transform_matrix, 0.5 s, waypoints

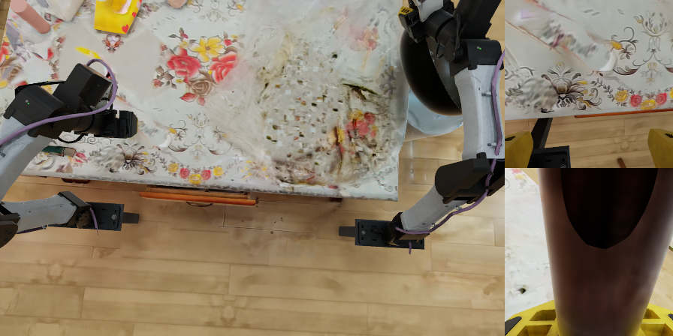R 550 -378 315, 78 34 -52, 57 -71 40, 24. L 220 323 237, 19 -12 -97, -1 -99 12, 79. Camera -3 1 1036, 17 -3 -98, 6 -100 4
right matrix: 0.233 0.574 0.785 0.550 0.610 -0.715 0.341 -0.378 0.757 0.399 -0.517 0.315; gripper: 0.024
left matrix: 0.981 -0.006 0.193 0.220 0.017 -0.993 -0.119 0.323 0.192 0.120 -0.974 0.237; gripper: 0.079

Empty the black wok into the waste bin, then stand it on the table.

right matrix: 0.293 0.582 0.759 0.542 0.463 -0.780 0.420 -0.391 0.837 0.228 -0.498 0.326; gripper: 0.000
left matrix: 0.981 -0.004 0.192 0.220 0.019 -0.993 -0.118 0.323 0.191 0.119 -0.974 0.237; gripper: 0.080
